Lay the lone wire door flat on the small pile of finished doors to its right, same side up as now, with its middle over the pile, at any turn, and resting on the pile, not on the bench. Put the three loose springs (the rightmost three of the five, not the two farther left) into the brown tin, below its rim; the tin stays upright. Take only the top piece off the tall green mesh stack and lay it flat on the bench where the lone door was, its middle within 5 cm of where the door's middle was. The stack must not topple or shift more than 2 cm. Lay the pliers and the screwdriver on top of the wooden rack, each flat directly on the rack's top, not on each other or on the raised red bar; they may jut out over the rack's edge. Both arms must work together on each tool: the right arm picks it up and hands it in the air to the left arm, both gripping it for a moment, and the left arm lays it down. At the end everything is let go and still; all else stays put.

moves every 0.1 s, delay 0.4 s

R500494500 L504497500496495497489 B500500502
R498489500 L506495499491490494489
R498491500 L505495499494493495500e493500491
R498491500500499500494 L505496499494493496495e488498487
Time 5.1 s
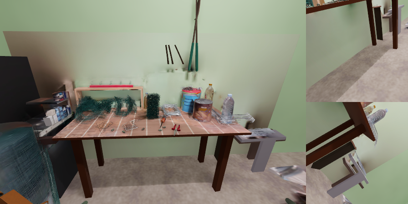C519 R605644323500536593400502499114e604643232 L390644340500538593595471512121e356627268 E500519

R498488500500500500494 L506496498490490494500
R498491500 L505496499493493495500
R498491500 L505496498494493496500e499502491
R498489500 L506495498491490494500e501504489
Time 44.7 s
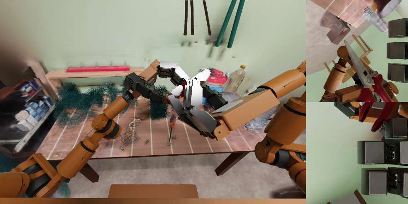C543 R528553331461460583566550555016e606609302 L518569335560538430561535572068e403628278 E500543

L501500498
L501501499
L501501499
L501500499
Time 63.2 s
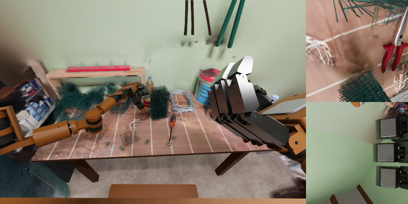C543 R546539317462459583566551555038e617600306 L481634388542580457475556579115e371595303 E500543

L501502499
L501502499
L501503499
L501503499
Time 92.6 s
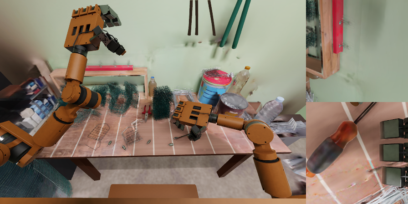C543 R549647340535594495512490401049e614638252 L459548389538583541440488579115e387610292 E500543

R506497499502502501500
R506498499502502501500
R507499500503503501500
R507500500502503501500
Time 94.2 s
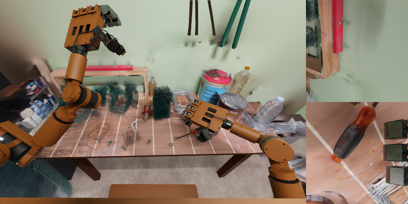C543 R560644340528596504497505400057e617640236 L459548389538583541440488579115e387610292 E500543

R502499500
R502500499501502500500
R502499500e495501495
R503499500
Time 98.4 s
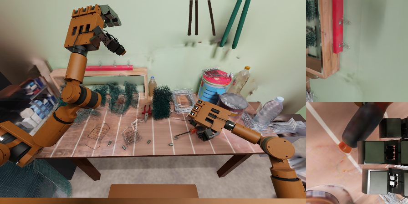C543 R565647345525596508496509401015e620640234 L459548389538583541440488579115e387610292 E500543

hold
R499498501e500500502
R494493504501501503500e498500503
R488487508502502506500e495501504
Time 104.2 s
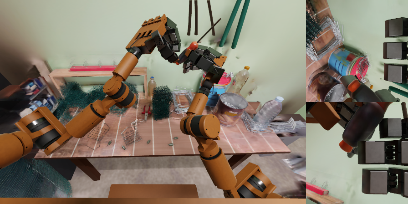C543 R537552372410476536480450416015e573630263 L523555375554584500489507599060e413601299 E500543

L504502500
L503502500
L502502500
L502501500
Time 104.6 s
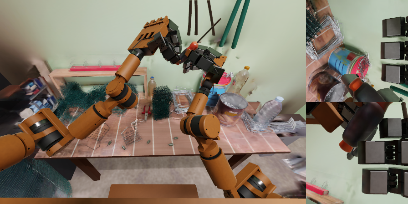C543 R537552372410476536480450416015e573630263 L525556375554584500489507599056e415602298 E500543

L502501500500500500496e497496503
L502501500e496496503
L502501500
L502501500
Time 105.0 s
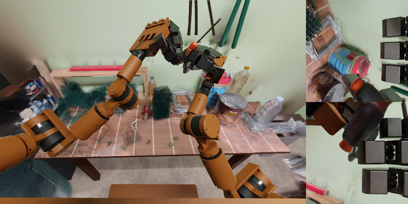C543 R537552372410476536480450416015e573630263 L526557375554584500489507599056e416603297 E500543

L502501499
L502501500
L502501500
L502501500
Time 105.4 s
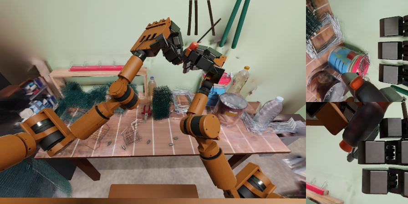C543 R537552372410476536480450416015e573630263 L527557375554584500489507599050e416602298 E500543

L502501500e497496503
L502501500e496496503
L502501500
L501501500
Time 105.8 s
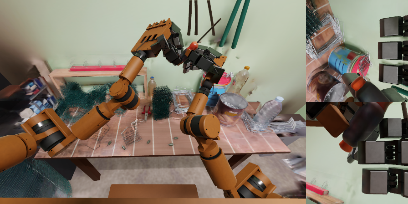C543 R537552372410476536480450416015e573630263 L527558375554584500488507599050e416602297 E500543

L501500500500500500463
L500500500500500500463
hold
hold
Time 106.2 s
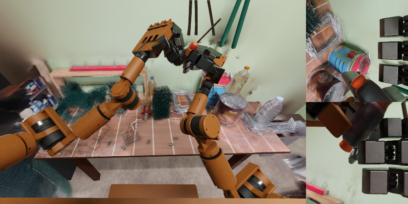C543 R537552372410476536480450416015e573630263 L529558375554584500489507599050e416601298 E500543

hold
hold
hold
hold
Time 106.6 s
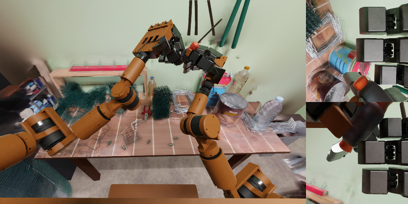C543 R537552372410475536480450416015e573630263 L529559375554584500489507599013e416601298 E500543

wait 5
R500499500500500500527
R500500500500500500527
R500499500501499501506
hold
hold
hold
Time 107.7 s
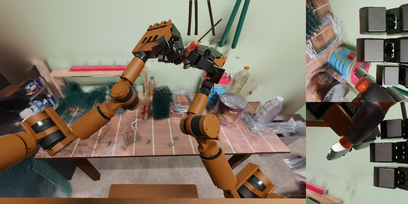C543 R537552373410476537479449416035e573630264 L528559376554584501488507599012e416601298 E500543

hold
hold
R502501500500500500511
R502502499500500500511
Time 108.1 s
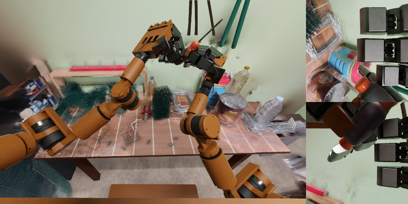C543 R537551372410475536480450416040e573630264 L529559375554584500489507599013e416601298 E500543

R504503498500500500505
R506504497500500500505e518502509
R506504498e521502511
R506504499
R504503498
R503502498500500500487
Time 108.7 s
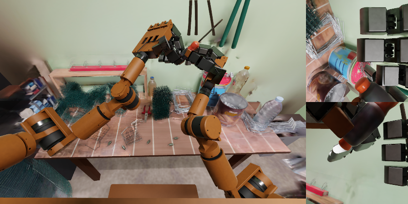C543 R538552372410475535481450415054e575631263 L528559375554584501489507599013e416601298 E500543

R504503498500500500487e511500506
R504503499e513500508
R504501499
R502501498
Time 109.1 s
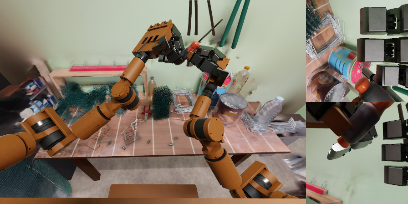C543 R540553371410475535480451415047e580632266 L529559375554584501489507599013e416601298 E500543

R502502499
R503501499
R503501499e508499505
R502501500e508499506
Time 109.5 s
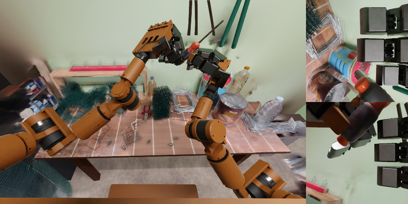C543 R541554370410475535481451415041e584632267 L529559375554584500489507599013e416602298 E500543

R502501500
R502501499
R502501499
R502501499
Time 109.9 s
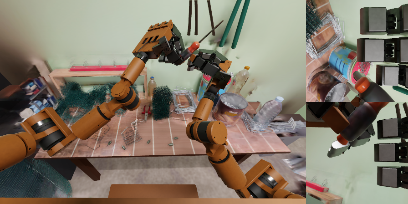C543 R542555370410475535481451415041e586633267 L529559375554584500489507599013e416602298 E500543

R502501499
R502501499
R502501499e506499504
R502502500e506499504
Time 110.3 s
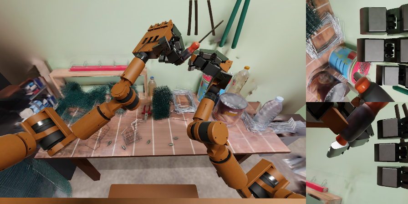C543 R543555369410475535481451415041e587633267 L529559375554584500489507599013e416602298 E500543

R502501500
hold
hold
hold
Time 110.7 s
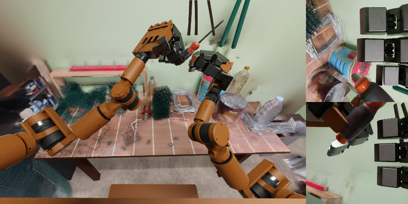C543 R544556369410475535481450415041e588633267 L529559375554584500489507599013e416602298 E500543

hold
L495500503501500500500
L490500505502501501500
L488501507502502502500
L488501507
L487501507501501502500
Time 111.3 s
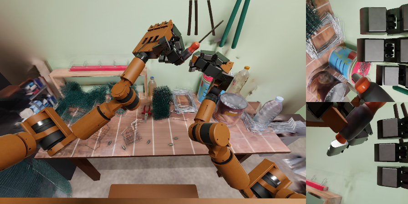C543 R544556369410475535481451415041e589633268 L529559375554584500489507599013e416602298 E500543

L487501507502501502500
L488500506502502502500
L491500505
L490501505502501501500
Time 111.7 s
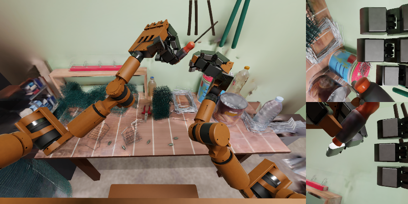C543 R544556369410475535481451415041e589633268 L524559378552585501491504599013e411601299 E500543

L488501505502501502500
L487502505502501502500
L487501505502501502500
L487502505
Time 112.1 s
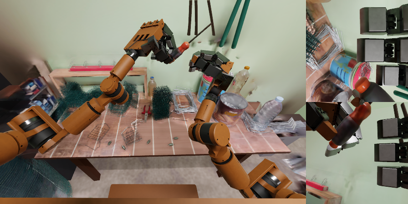C543 R544556369410475535481451415041e589633268 L519559381550586502493502600013e406601300 E500543

L487501506502501502500
L488501505502501502500
L488502504501501502500
L488502505502501502500
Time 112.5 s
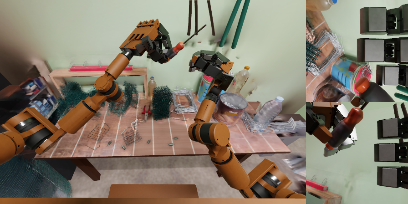C543 R544556369410475535481451415041e589633268 L513560383548588504494499600013e403602299 E500543

L488502505e499506496
L487503505501500502500
L486502504502500503500
L486501504502501502500e499506496
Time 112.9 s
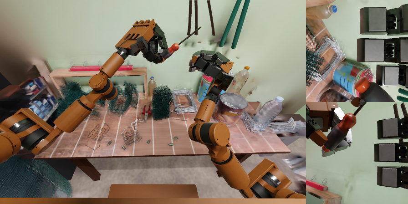C543 R544556369410475535481451415041e589633268 L508561385545589506496496600013e400602299 E500543

L487501505502501501500e501506496
L487503505502500502500
L490501502500502500500
L488502504502500502500
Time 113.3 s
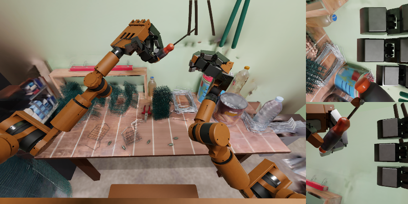C543 R544556369410475535481451415041e589633268 L502561387543590507497493600013e398603298 E500543

L487501503502500502500
L487503504
L487502504501500502500
L487502504502500502500
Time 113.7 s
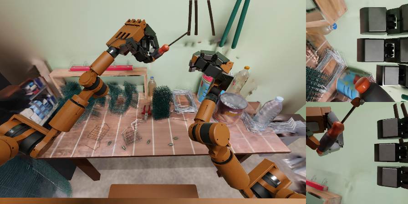C543 R544556369410475535481451415041e589633268 L497562389541591510498490599012e397605297 E500543

L487502504502501502500e499504498
L487502503502501502500
L489502503
L490502503501500501500
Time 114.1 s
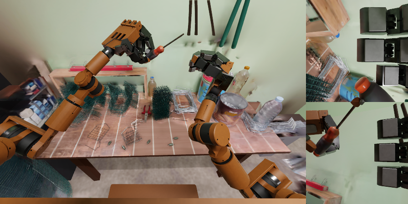C543 R544556369410475535481451415041e589633268 L491563391538592512498488599012e394605297 E500543

L488502503501500502500
L487502503502500502500
L486502504502500502500
L487501503501500502500
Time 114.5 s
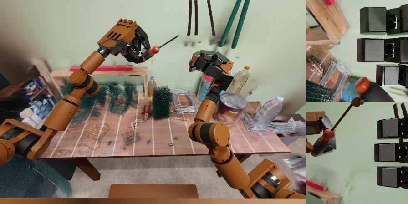C543 R544556369410475535481451415041e589633268 L486564392536592514499485599012e393606296 E500543

L487501504502500502500
L487502504
L489502502501500501500
L488502503501500502500
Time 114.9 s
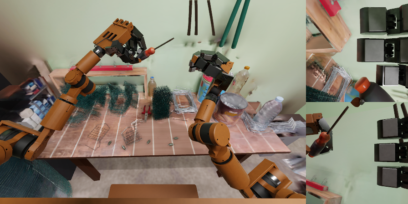C543 R544556369410475535481451415041e589633268 L481565393533593517500482598012e391607296 E500543

L487502503502500502500
L486502503502499502500
L487502503501499502500
L487502504501500502500
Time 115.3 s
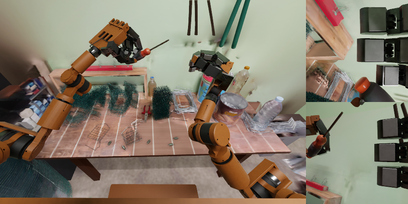C543 R544556369410475535481451415041e589633268 L476565395531593519500481598012e389607296 E500543

L487502503502500502500
L487501503502500502500
L487501503501500502500
L487502503501499502500
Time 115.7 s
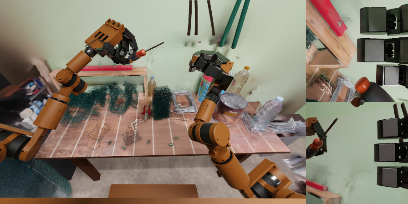C543 R544556369410475535481451415041e589633268 L470566396528594521499478598012e386606295 E500543

L486502503502499502500
L487502503
L487502503501500501500
L486502503502499502500
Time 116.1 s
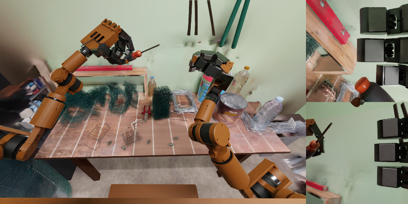C543 R544556369410475535481451415041e589633268 L465567397525594523500476597012e384606295 E500543

L487501503502499502500
L487502503501500502500
L490501502
L490501502501499501500
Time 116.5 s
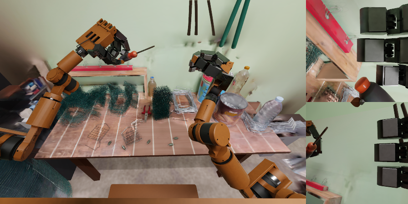C543 R544556369410475535481451415041e589633268 L458568399522594526499473596012e381606295 E500543

L488501503502499502500
L486501503502499502500
L486502503502499501500
L487502503502500501500
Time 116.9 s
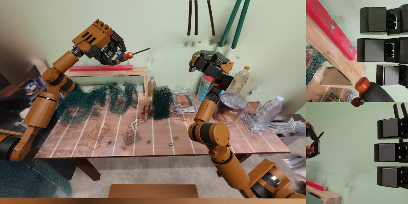C543 R544556369410475535481451415041e589633268 L453569400519594528499472596012e379605294 E500543

L488501502501500502500
L487501502501499502500
L486501503502499502500
L487501503
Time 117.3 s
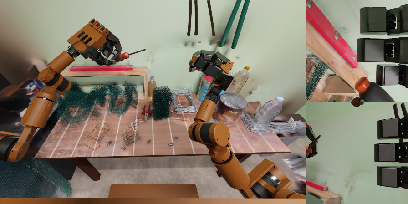C543 R544556369410475535481451415041e589633268 L448569402517594531499469595012e377605294 E500543

L487502502501499501500
L487501502502499502500
L486502503
L487502503501499501500
